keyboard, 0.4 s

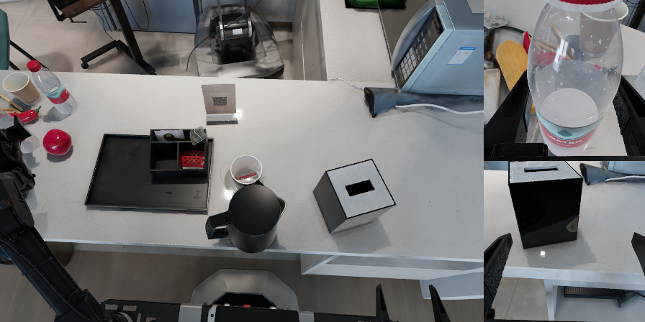R 343 691 34, 1 4 100, 100 -2 -1, 101. L -672 735 473, -53 22 82, 84 0 54, 60. Camera 855, 0 90 44, 100 0 0

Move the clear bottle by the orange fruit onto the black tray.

L> d4 r66 s5 k1 l1 x41
